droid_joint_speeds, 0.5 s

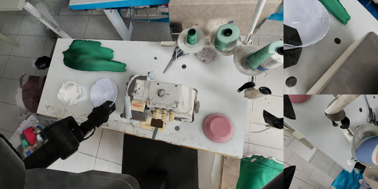R joints 11 -15 -50 -81 31 5 80, 269 -535 115, 49 30 -81, 50 -87 -2, 95. L joints 20 38 -37 -122 -2 52 11, 271 176 55, 56 -9 -82, -66 -64 -38, 4. Camera 154 -211 858, 20 26 -94, 5 -96 -26

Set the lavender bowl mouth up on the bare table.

[0.00, 0.00, 0.00, 0.00, 0.00, 0.00, 0.00, 0.00, -0.01, -0.02, -0.01, 0.06, -0.01, -0.05, 0.00, 1.00]
